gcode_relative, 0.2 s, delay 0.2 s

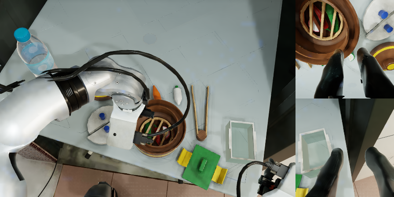R 230 -300 109, 82 -32 -47, -36 -93 0, 26. L 313 22 132, 15 -1 -99, 12 99 0, 16. Camera 88 -32 681, 43 5 -90, 11 -99 0

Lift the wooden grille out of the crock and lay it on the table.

T1 G91 G1 X0.0 Y0.0 Z0.0 A0.0 B0.0 C0.0 S25.9
T2 G91 G1 X-2.5 Y-9.8 Z-4.8 A0.0 B-0.2 C-2.7 S15.3
